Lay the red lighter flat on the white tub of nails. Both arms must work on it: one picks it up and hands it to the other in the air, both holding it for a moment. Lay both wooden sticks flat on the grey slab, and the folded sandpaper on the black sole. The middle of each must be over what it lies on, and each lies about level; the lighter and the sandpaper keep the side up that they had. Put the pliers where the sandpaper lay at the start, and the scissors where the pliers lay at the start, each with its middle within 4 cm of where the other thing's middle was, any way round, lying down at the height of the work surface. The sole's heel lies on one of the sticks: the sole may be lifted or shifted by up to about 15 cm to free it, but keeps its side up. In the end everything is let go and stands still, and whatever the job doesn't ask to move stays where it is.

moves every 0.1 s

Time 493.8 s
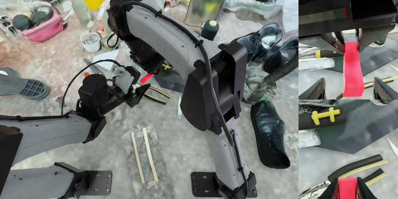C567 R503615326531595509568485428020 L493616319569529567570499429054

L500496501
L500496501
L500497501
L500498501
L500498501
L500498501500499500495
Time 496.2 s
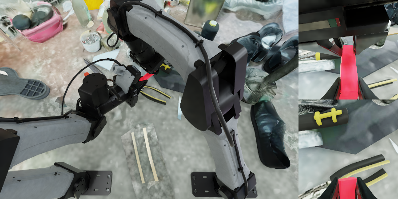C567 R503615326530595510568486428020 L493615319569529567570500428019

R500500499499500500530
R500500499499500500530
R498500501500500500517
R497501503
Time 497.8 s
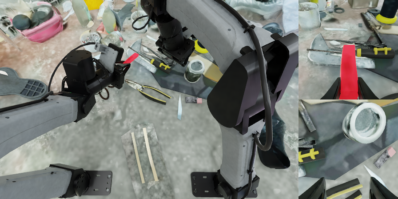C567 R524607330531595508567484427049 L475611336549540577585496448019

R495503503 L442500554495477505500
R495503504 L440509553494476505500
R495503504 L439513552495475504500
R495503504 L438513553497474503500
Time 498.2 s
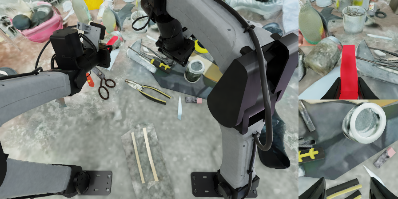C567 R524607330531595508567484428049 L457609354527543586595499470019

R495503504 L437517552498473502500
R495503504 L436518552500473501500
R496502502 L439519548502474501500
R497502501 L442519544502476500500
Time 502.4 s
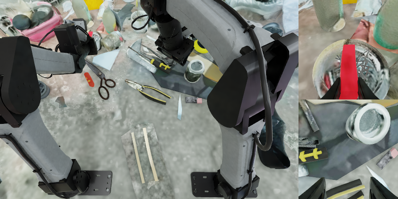C567 R523607331530595510568486428050 L429626377492547588600501509019

L501512497497501500500
L501512496497501500500
L501512496496501500500
L501512496496501500514
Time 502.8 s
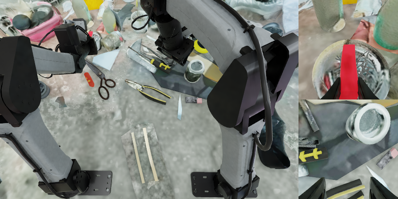C567 R523607331530595510568486428050 L429626377492547588600501509021

L501512496496501500511
L501511496497501500506
L501507497
L501505497
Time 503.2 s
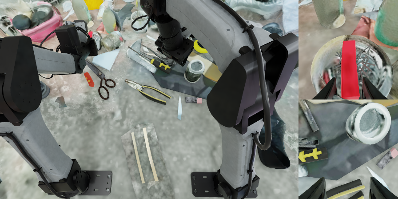C567 R523607331530595509568485428050 L429628376492548587600501509030

L501505497
L501505497
L501505497
L501505497
L501505497
L501505497
L501505497
L501505497
L500505497
L501504497
L500504497
L501504497
L501504497
L501504497
L501504497
L501504497
L501504497
L501502498
L501502498
L501502498
L501502499
L501502498
L501502499
L501502499
L501502499
L501502499
L500499500
L499496501501500500500
L499479502505500500500
L499464503508500501500
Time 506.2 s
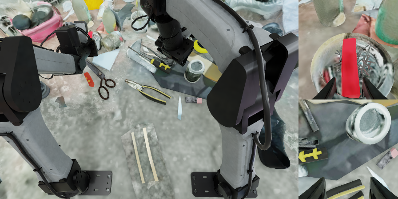C567 R523607331530595509568485428050 L429628376492548587600501509030

L500447489510500501500
L501429477513500501500
L501423473514500501500
L502429475514500501500
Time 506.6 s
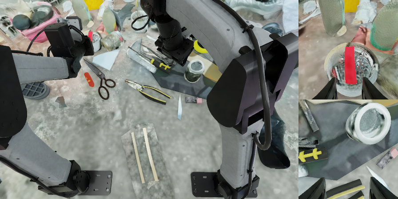C567 R523607331530595509568486428050 L430615368491542590600501509030

L502453484509500501500
L501472492506500501500
L500481498504500500500
L500482499504500500500
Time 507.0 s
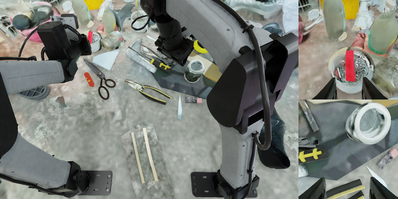C567 R523607331530595509568486428050 L430610365491540591600501509030

L500479501505500500500
L500479501505500500500
L500479501505500500500
L500479501505500500500
L500479501505500500500
L500480501504500500500
L500485501503500500500
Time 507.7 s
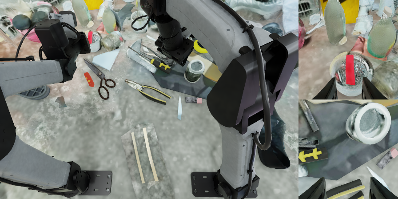C567 R523607331530595509568486428050 L430607365491537592600501509030

L500491501
L500495502
L500495502
L500495502
L500495502
L500495502
L500495502
L500495502
L500495502
L500494502
L500494502
L500494502
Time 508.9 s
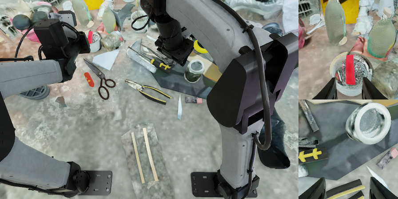C567 R523607331530595509568486428050 L430607365491537592600501509030

L500494502
L500494502
L500494502
L500494502
L500495502
L500495502
L500497502
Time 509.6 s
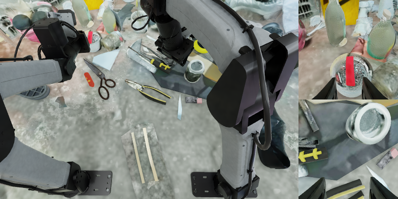C567 R523607331530595509568486428050 L430606365491537593600501509030

L500497501
L500498501
L500498501
hold
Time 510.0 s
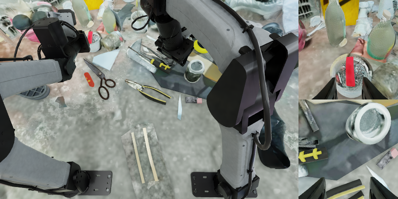C567 R523607331530595509568486428050 L430606365491537593600501509030

L500498501
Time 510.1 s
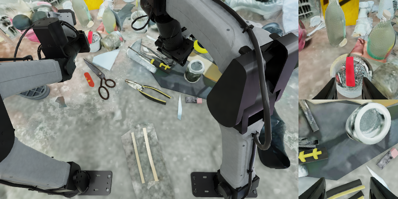C567 R523607331530595509568486428050 L430606365491537593600501509030

done
